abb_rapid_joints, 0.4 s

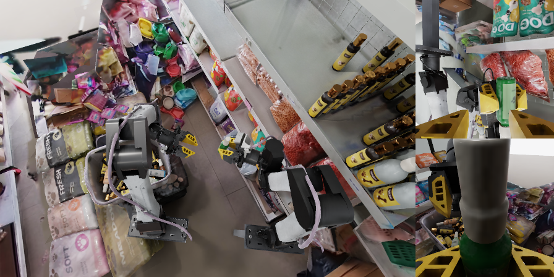R joints 12 101 23 64 -59 -10, 295 1 -190, 30 95 -12, 95 -31 -5, 29. L joints 10 122 75 -86 60 -45, 285 114 -211, -18 -91 -38, 98 -18 -3, 30. Camera 17 46 524, 39 2 -92, 9 -100 2
T_ROB_R: MoveAbsJ [12.1,101.3,22.6,63.9,-59.5,-10.1], vmax, fine, tool0;
T_ROB_R: g_MoveTo 29.3;
T_ROB_L: MoveAbsJ [10.2,121.6,74.6,-85.5,60.3,-45.2], vmax, fine, tool0;
T_ROB_L: g_MoveTo 30.3;

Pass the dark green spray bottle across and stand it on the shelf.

T_ROB_R: MoveAbsJ [12.8,88.7,25.7,51.5,-43.7,-4.3], vmax, fine, tool0;
T_ROB_R: g_MoveTo 0.0;
T_ROB_L: MoveAbsJ [13.7,129.7,81.9,-81.9,43.4,-40.8], vmax, fine, tool0;
T_ROB_L: g_MoveTo 29.9;
